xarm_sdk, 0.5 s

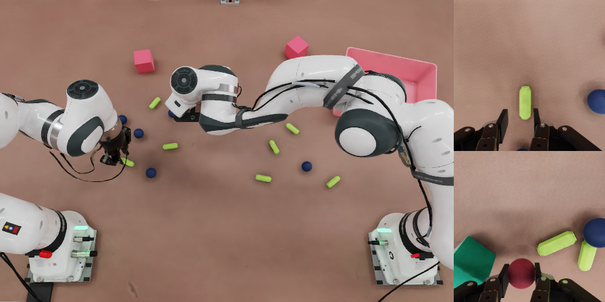R 477 122 41, 39 1 -92, -2 100 0, 35. L 246 360 61, -11 4 -99, 92 -38 -12, 35. Camera -107 9 1032, 36 1 -93, 1 -100 0
right.set_servo_cartesian([477.2, 121.9, 41.1, 180.0, 22.7, -178.8])
right.set_gripper_position(336)
left.set_servo_cartesian([245.9, 360.4, 60.7, -173.2, 0.1, 67.7])
left.set_gripper_position(334)

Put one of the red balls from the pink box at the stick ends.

right.set_servo_cartesian([477.2, 126.6, 29.9, 180.3, 22.7, -177.7])
right.set_gripper_position(0)
left.set_servo_cartesian([244.5, 362.3, 62.6, -173.2, 0.0, 67.2])
left.set_gripper_position(331)
